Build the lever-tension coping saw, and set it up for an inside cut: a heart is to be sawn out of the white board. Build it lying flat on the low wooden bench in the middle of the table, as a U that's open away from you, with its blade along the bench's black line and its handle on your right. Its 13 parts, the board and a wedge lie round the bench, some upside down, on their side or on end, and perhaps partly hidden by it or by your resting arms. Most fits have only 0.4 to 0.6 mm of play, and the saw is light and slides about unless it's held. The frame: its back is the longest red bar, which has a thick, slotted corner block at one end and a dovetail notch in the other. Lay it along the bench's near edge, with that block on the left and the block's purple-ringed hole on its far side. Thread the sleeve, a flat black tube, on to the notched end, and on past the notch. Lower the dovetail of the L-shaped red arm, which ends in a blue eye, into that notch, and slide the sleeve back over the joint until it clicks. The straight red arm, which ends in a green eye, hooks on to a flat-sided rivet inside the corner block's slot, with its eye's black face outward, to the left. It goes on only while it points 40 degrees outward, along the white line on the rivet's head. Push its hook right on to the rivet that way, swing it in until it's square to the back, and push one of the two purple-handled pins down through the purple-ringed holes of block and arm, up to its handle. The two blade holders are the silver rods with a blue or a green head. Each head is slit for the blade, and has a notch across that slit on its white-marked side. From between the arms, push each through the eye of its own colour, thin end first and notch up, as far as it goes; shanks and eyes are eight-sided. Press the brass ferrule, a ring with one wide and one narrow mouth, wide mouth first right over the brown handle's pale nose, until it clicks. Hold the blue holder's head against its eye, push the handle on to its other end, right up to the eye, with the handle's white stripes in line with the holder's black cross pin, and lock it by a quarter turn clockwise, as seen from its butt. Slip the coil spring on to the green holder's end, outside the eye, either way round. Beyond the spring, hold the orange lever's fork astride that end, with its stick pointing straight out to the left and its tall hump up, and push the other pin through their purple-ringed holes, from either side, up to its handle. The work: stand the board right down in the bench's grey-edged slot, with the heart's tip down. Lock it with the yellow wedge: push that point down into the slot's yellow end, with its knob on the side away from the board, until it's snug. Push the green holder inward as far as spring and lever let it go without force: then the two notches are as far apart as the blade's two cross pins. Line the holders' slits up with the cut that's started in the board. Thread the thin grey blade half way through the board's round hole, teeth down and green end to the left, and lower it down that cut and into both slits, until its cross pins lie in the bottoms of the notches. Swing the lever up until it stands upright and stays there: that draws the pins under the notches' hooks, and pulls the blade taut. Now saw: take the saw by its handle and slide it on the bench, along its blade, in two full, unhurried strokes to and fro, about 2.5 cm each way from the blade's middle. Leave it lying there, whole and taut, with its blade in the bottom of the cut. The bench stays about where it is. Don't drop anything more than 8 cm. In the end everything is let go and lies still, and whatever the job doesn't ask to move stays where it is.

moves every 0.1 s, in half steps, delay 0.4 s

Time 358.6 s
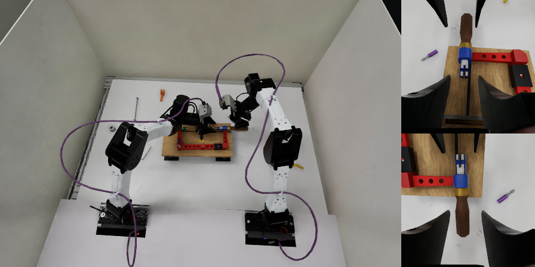C562 R538714377446584493500509600048 L517717375596526503504497400043

R341476523512504533500 L347540603514458561500
R327480518513502541500 L338546588511464565500
R326486513511502545500 L329558574507468570500
R344496499507500544500 L317562555499474572500
R355486492509498543500 L311556542497478574500
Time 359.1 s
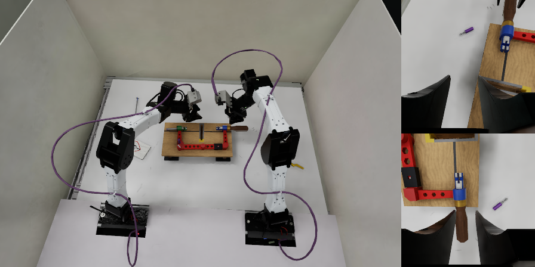C562 R525709378439579496501506600031 L495715395584546527527508404043

R375472489513498541500 L305542524493484577500
R391460486513496539500 L302530510490488577500
R415462490514498531500 L301522492483494575500
R432472497516498525500 L300516480477498576500
R452490501515500517500 L299508460469504574500
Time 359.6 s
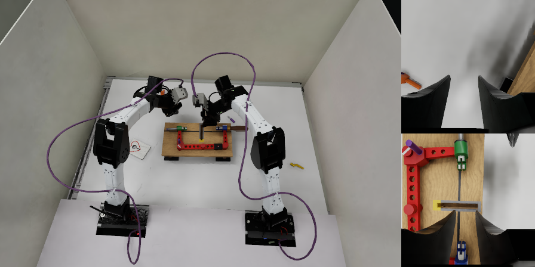C562 R497715376423563492497509600031 L463725405553575540539520410043

R464504503515502511500 L300498448465506575500
R476496506515502509500 L305486432459512571500
R484488507515502507500 L308476422453516570500
R490478507512502505500 L317468413447520566500
R492478505512502503500 L325462408442522562500
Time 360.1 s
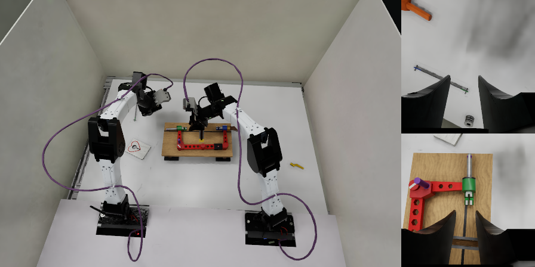C562 R485717373416554491494508600031 L431729404519592533536524410043

R496480502510502501500 L368490421449520548500
R496480500510502501500 L407516437460518533500
R496480500508502501500 L447534460473514520500
R498480500508502501500 L472546474481512513500
R498484504508502499500 L481532489491508509500
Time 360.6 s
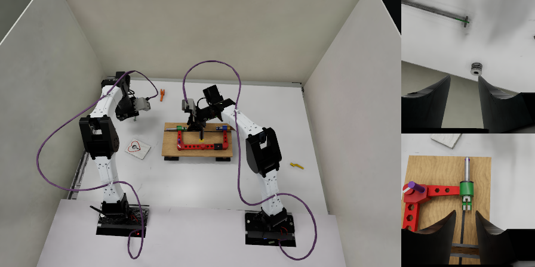C562 R483718374415552493495506600031 L396726392483598506523510403043

R502494506 L484516499494506506500
R504506506 L486502501498504506500
R504512504 L486496499498504506500
R504512504 L486496497496504506500
R502510502 L486496495496504506500
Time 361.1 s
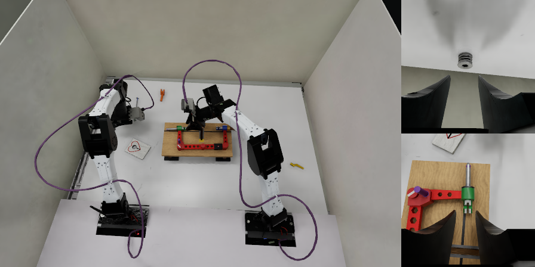C562 R482714373414550494494501600031 L392733387477597497518501402043

R502508500 L488496495496502504500
R502508500 L492498495
R502508500 L494498494
R500506498 L498500494
R500506498 L500500496
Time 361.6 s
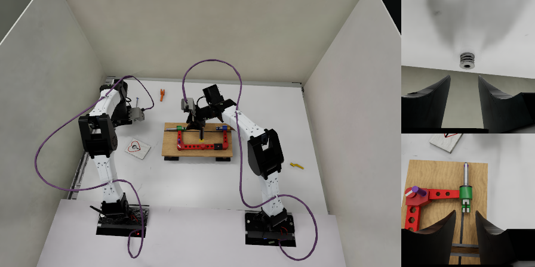C562 R483715374414551496496501600031 L391733387475597497517502401043

R500506498 L502500496
R500506498 L502500496
R500506498 L502500496
R500506500
R500506500
R500504500
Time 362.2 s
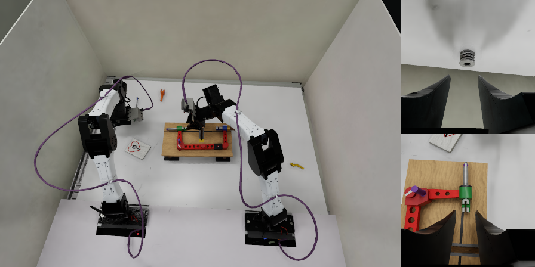C562 R483715374414552496496501600031 L390733387474596497517501401043

R500504502
R500504502
hold
hold
hold
